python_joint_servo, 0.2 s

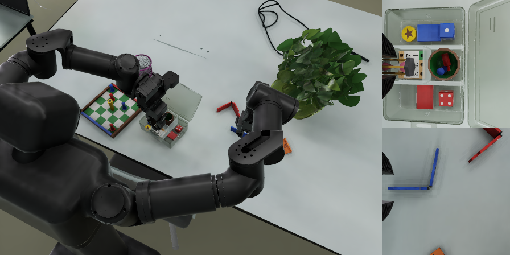R joints 71 -123 -61 -77 -122 65 -18, 497 -393 110, 17 3 -98, 12 -99 -1, 31. L joints -87 10 -99 -82 168 27 78, 402 -69 88, 0 0 -100, -19 -98 0, 21. Camera -166 -492 1236, 46 23 -86, 44 -90 0
right.servo_j([1.240, -2.141, -1.071, -1.339, -2.135, 1.129, -0.320])
right.gripper.move(0.031)
left.servo_j([-1.516, 0.176, -1.732, -1.431, 2.927, 0.479, 1.356])
left.gripper.move(0.021)

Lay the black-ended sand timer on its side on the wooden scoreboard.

right.servo_j([1.241, -2.141, -1.069, -1.336, -2.135, 1.130, -0.322])
right.gripper.move(0.032)
left.servo_j([-1.519, 0.176, -1.733, -1.428, 2.929, 0.478, 1.359])
left.gripper.move(0.011)
